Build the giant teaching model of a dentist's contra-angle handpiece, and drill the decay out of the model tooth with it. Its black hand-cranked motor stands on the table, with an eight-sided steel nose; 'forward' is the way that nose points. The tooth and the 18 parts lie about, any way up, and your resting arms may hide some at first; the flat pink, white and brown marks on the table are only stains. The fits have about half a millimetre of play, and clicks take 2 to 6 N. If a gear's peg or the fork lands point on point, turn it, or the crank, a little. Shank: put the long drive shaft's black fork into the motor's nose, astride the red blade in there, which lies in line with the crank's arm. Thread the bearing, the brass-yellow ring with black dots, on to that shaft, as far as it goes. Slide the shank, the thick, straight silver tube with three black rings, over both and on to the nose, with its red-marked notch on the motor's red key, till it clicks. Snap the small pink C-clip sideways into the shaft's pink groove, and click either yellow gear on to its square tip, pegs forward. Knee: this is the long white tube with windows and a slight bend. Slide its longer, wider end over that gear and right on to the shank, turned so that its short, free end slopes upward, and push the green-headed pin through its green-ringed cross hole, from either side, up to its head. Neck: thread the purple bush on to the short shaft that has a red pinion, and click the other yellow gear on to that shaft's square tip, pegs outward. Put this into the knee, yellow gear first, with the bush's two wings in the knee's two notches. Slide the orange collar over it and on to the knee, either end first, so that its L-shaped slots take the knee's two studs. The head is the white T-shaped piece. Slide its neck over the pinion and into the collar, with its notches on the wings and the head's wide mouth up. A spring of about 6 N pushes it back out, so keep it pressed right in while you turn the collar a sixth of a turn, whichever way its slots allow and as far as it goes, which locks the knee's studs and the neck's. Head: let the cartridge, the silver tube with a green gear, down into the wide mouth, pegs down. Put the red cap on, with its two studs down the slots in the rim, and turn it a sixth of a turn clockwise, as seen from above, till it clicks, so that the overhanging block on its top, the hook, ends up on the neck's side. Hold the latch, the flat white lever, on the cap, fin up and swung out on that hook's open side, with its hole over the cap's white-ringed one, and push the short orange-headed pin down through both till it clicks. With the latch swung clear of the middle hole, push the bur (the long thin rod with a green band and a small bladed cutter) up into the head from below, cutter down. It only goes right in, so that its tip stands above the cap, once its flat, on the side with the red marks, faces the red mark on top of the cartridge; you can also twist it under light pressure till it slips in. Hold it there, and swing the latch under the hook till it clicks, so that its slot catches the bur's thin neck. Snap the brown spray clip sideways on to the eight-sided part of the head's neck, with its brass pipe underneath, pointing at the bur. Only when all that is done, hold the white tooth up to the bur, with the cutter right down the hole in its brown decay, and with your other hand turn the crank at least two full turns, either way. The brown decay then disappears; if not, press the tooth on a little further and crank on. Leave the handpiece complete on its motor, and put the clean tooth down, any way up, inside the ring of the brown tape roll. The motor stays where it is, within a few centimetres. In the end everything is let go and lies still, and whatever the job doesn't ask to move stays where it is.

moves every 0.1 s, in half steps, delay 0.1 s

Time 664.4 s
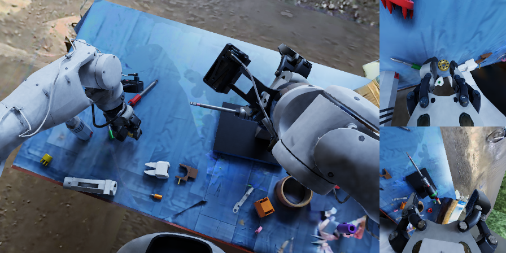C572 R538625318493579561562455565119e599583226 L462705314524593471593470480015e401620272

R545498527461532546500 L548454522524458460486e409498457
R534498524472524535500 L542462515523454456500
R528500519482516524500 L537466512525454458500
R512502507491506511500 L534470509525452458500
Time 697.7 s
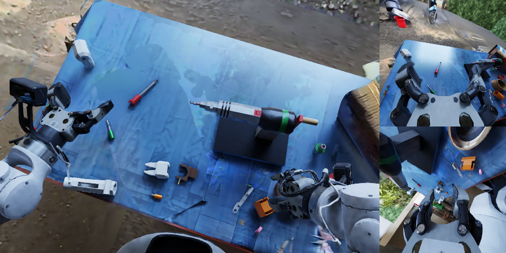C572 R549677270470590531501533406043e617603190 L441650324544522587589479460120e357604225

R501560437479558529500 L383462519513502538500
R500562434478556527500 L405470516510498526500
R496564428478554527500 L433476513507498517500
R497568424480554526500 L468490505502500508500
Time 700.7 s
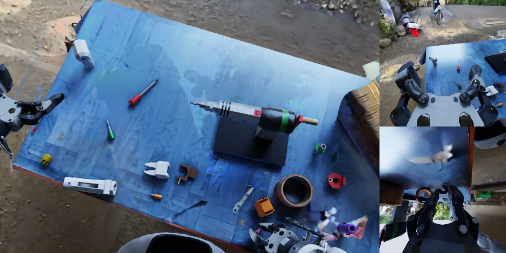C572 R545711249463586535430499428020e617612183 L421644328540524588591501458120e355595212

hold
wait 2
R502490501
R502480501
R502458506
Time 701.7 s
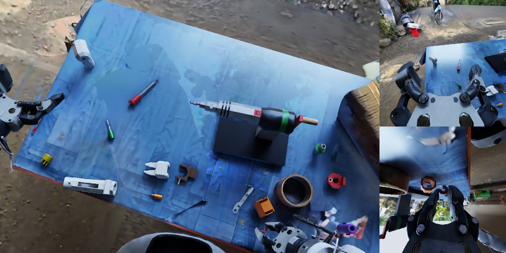C572 R548699251463587533431498428020e615618170 L421644328540524588591501458120e355595212

R523436537508500498490
R520448536508500498490
R517462532507500496490e502492506
R509482518
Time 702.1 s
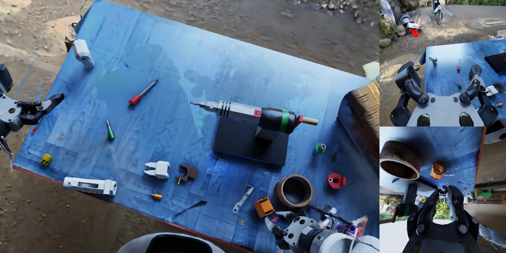C572 R552689257465586537430502428020e614619167 L421644328540524588591501458120e355595212

R503494503
R499500498
hold
R500500500e500500500
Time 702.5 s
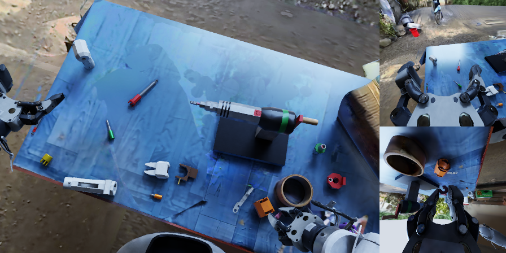C572 R553688258466586537431503428020e615619168 L421644328540524588591501458120e355595212

R502502501e500500500
R508502506503500495490e501498502
R513502511504500493490e501498504
R518504512506498490490e502496506
R523504514506498486490e502494508
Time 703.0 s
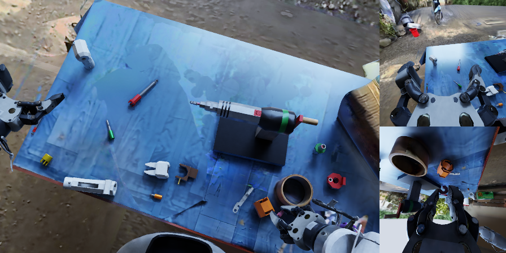C572 R555689260470587539431508428020e615618168 L421644327540524588591501458120e355595212

R528504519508498483490e503494510
R531502522509496481490e503494512
R536502525509496481490e503492512
R541500528511496478490e504492513
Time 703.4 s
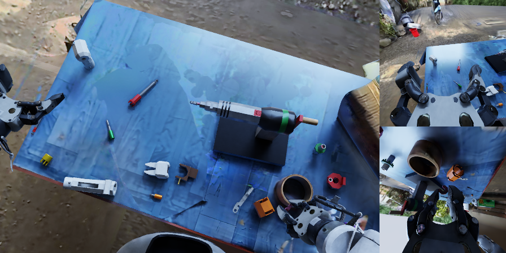C572 R562689264480587544435521428020e616617170 L421644327540524588591501458120e355595212

R545496533512496476490e504492513
R546492537513496473490e505490517
R547488541517496470490e505490517
R547484543517494470490e503490518
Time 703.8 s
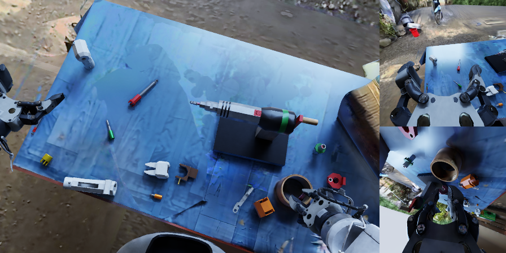C572 R572687272495585553443541429020e616615173 L421644327540524588591501458120e355595212

R548480545517494470490e503490518
R550472550520494467490e504488520
R548464553521492465490e504488522
R544460554521490465490e502488522
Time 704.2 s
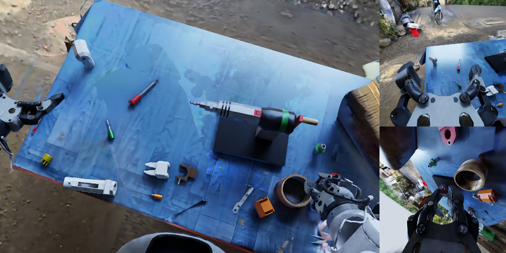C572 R582682282511576564458562434020e617613177 L421644327540524588591501458120e355595212

R542452559523490464490e503488524
R536444561527490463490e503486526
R529436560527490463490e501486527
R521432559527488463490e501486527
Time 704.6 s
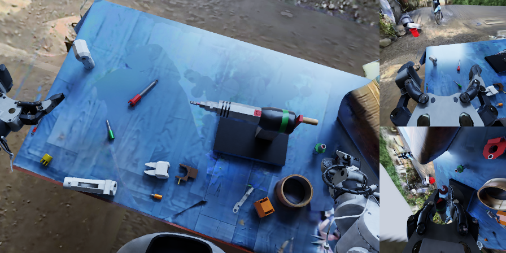C572 R590670294524558578482582445020e617610182 L421644327540524588591501458120e355595212

R513424561531486462490e500486529
R504420559530486460490e500486529
R495416555530484460490e499486532
R482408553533482462490e498484530
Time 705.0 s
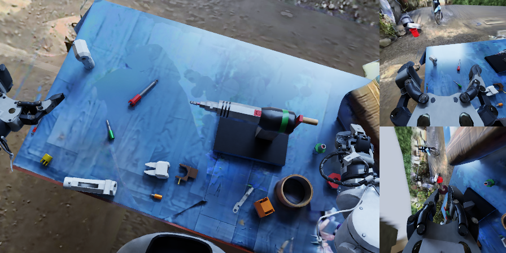C572 R591653306528531591512593465020e617607188 L421644327540524588591501458120e355595212

R472406549533482462490e498484530
R461404544535480461490e497486532
R448404537537478461490e497486532
R438406530537476462490e495484533
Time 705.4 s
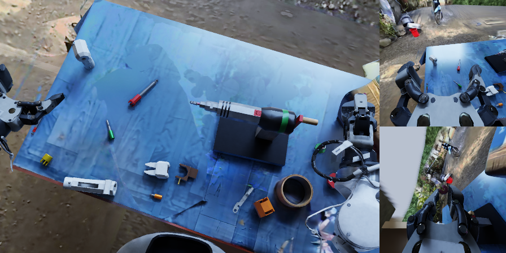C572 R584633315519499598542590493020e617605194 L421644327540524588591501458120e355595212

R425408523535474463490e493484533
R416412513537474462490e493486533
R407416503539472462490e491486534
R398426493537470462490e491486534
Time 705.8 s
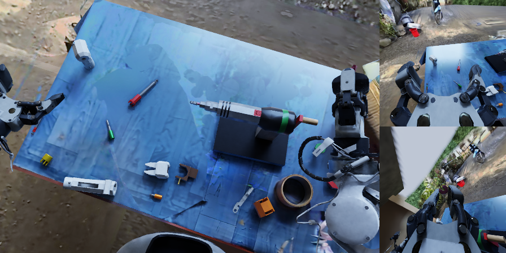C572 R567613318496469595563573526020e615602201 L421644327540524588591501458120e355595212

R391434483537470462490e489486534
R385442474538468464490e488486537
R382454465536466465490e487488535
R381466455535464463490e486488533
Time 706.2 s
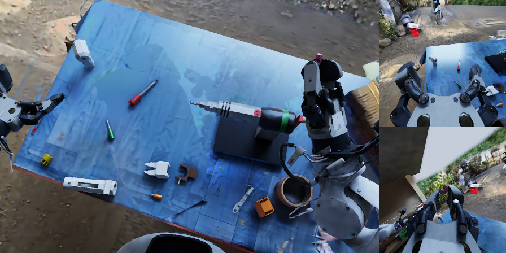C572 R544601312465450579569543558020e613599208 L421644327540524588591501458120e355595212

R382476444538464464490e485488533
R384488435536464465490e483488536
R386504428534462466490e483488536
R393514422536460465490e483490534
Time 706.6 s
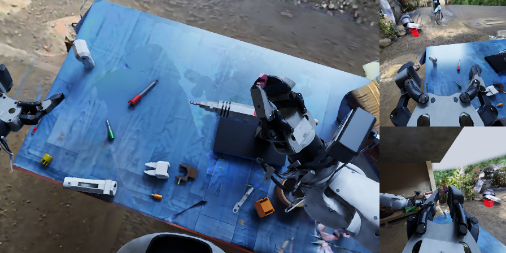C572 R520598299433446551557507582020e610597214 L421644327540524588591501458120e355595212

R401526420534460466490e481490535
R410538417534462466490e480490533
R419550413534462466490e480490533
R429560412531460464490e480492531
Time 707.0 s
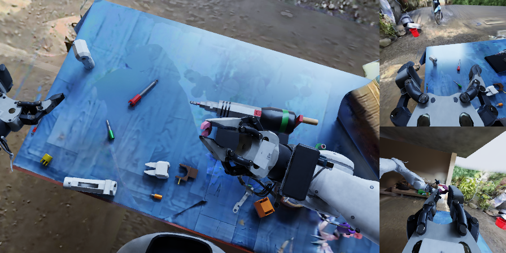C572 R501606281411458517530473591020e606595221 L421644327540524588591501458120e355595212

R442566412530460465490e480492531
R454572417530460467490e477492529
R465580420530460467490e478494531
R475586426530462467490e477494529
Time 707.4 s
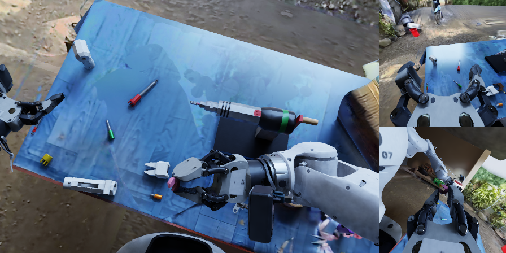C572 R492621263403483482493449586020e602593226 L421644327540524588591501458120e355595212

R487588431528464467490e477494527
R497590437526464468490e477494527
R505592445526464468490e476496525
R514590453526464468490e476496525
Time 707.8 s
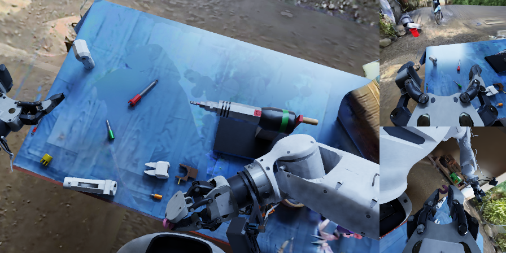C572 R491640250411512457459439568020e598592232 L421644327540524588591501458120e355595212

R523588462526466468490e475496524
R529586471527466470490e475496524
R533582478527468470490e475498522
R536578488525470470490e477498521
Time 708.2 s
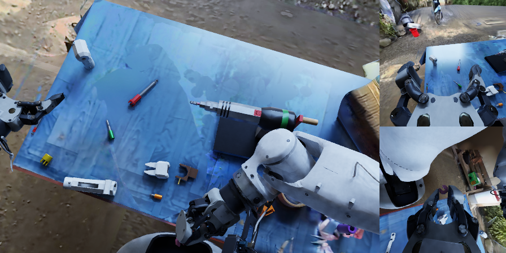C572 R497659244429541443431441542020e593591236 L421644327540524588591501458120e355595212

R540574495523470473490e475498522
R542570503523472473490e474498520
R544564508523474473490e478498517
R543558513524474475490e478500517
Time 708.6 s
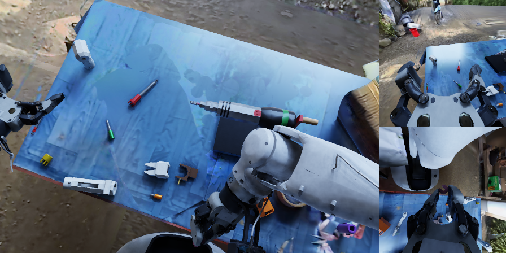C572 R507673244452564440414451517020e588590240 L421644327541524588591501458120e355595212

R540552518523474477490e478500517
R539546522521476478490e478500517
R539542527519478480490e479500514
R535536530519480480490e481500514
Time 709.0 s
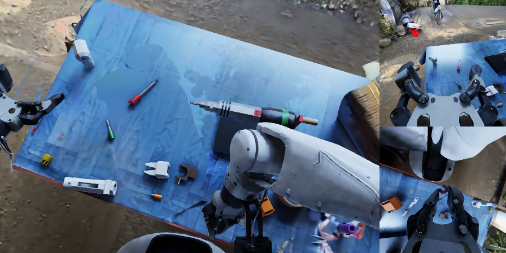C572 R516683249474579445406465494020e584590243 L421644327541524588591501458120e355595212

R533532530519482480490e482500511
R530526531518482482490e482500511
R528524532517484485490e484500511
R523520531515486485490e486500508
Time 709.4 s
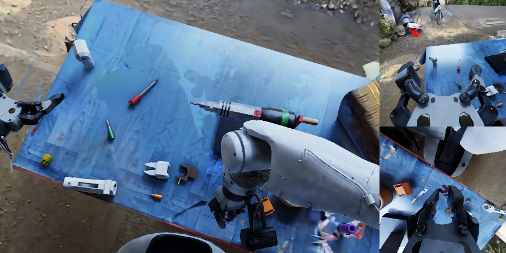C572 R523689256491588454404479479020e581590245 L421644327541524588591501458120e355595212

R520516528513486488490e486500508
R518514526512488490490e488500508
R515510525512490490490e489500505
R514508521510492491490e491500505
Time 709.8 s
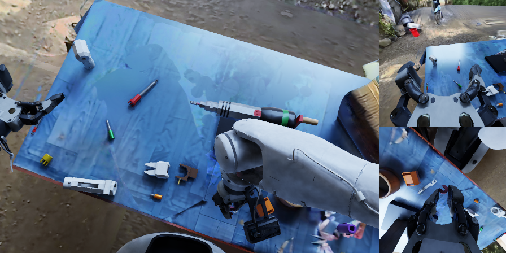C572 R527692262502593462405490469020e579590246 L421644327541524588591501458120e355595212

R511506518508492492490e491502505
R508506514507494494490e493502504
R503504510503496497490e495502504
R502502506e497500503
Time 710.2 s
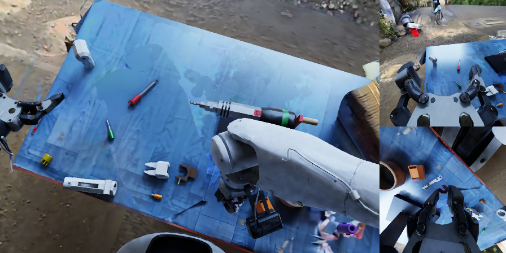C572 R529693265507594467406495465020e578590247 L421644327541524588591501458120e355595212

Re498500501
hold
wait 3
R483514490495502495490
R466526483487506491490
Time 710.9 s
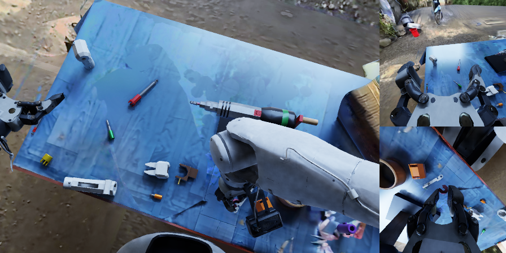C572 R528694265509594466406496466020e574592249 L421644327541524588591501458120e355595212

R441544469478510488490
R428554464473514485490
R444554472478510489490
R471548485490504494490e446534515
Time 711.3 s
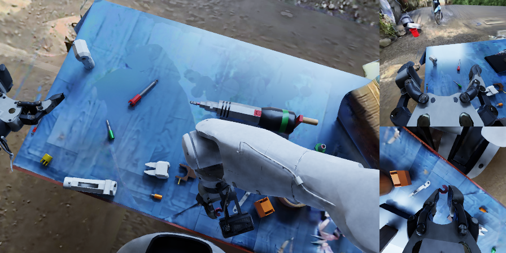C572 R516703259513586451404500473020e562600254 L421644327541524588591501458120e355595212

R493542496e469518507
R499538498
R502528499
R501520498
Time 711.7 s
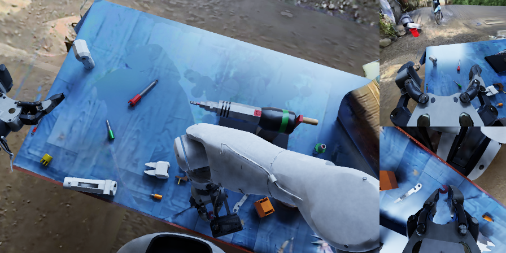C572 R516710258514585449403501474020e557605256 L421644327541524588591501458120e355595212

R500510500
R500504500
hold
hold
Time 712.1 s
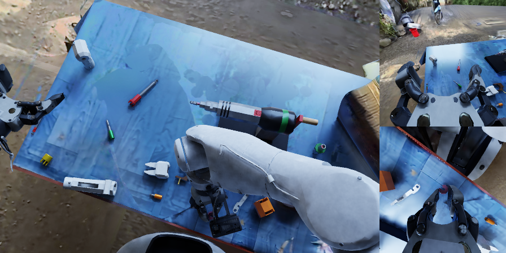C572 R516711258514585449403501474020e556606256 L421644327541524588591501458120e355595212

R500502500500500500516
R500502500500500500516
R500500500500500500514
hold
hold
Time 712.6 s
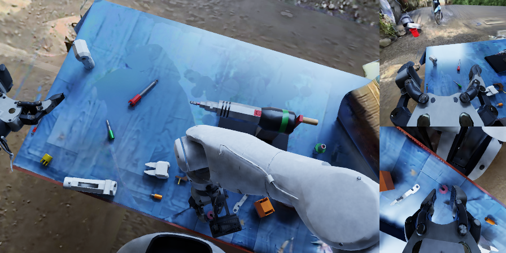C572 R515711258514585449403501474035e556606256 L421644327541524588591501458120e355595212

hold
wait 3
R499492504 L516510489499504502460
R498484509 L530518481498508507460
R497460528502502499540 L559538460496518514460
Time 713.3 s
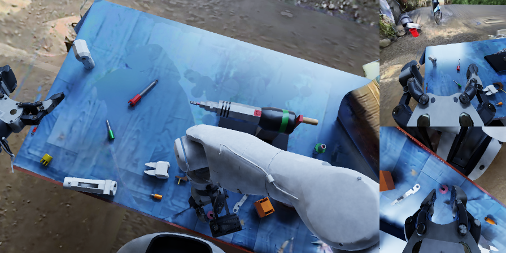C572 R516710259514585449403501474035e556604256 L424645326542526587590503456090e355595213

R495440543504504501540 L580552444493526519460
R503422568511512503540 L592558435489534522465
R512414580514520504540e513432488 L592556435491536526478
R522410592519528507540e524428481 L590552437491538527492
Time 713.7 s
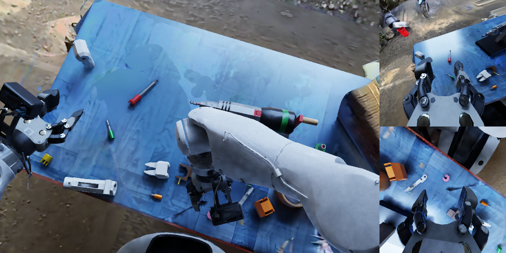C572 R516696269509587452402500481092e558596255 L440656314554539575576515437045e355598217

R527410594523532506528 L590550437489542528500
R528410592525536508512 L587548440490544530500
R523410589526536509500 L586546443490544532500
R523410587526538509500 L586542445492544529500
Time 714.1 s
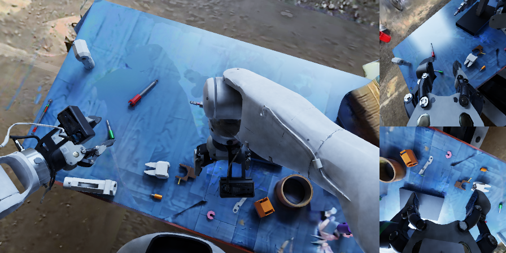C572 R521679287495594467400496504120e565585250 L457668301562558552549523416043e357604226

R523410587524538510500 L586542445492544529500
R523410589524536510500e514460477 L585544447490544532500
R523410589523536508500e505460480 L585542449490546532500
R529410587522532504500 L585540449492546529500e571580590
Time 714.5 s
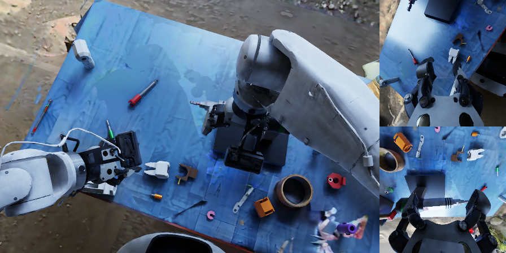C572 R525662304483597485405488529120e569579246 L473678289559576527514523404043e365616241

R526412586518528505500 L585544447492544529500e588580590
R518432565512518505500 L588548444489542528500
R511452547509512504500 L589548442490542530500
R504478522504506501500 L589550442492540529500
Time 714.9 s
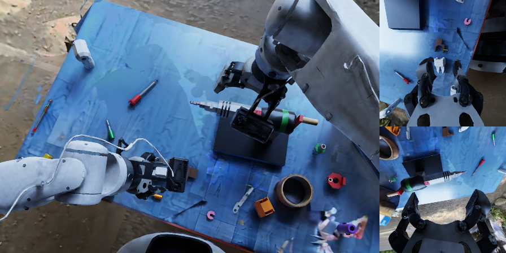C572 R529649318479598497410481540120e567576245 L489688277545589504479515403043e384629259

R502492508e483488499 L591550439491538527500
Re483486499 L588554438491534526500
R504498501 L589554440492530523500
L566542454496522516500
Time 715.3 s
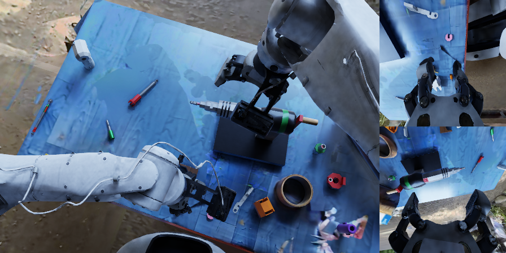C572 R529648319479598498411481541120e565574245 L507698265527596490455503411043e408634270

L547528468496514509500
L521514488499506504500e534484511
L507506496e513480511
L497500505
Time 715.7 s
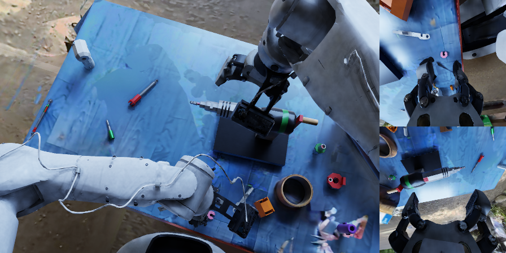C572 R529648319479598498411481541120e565574245 L513701261523596487449501414043e420635272

L499500502
hold
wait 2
L501510498500498500500
L503518495500496500500
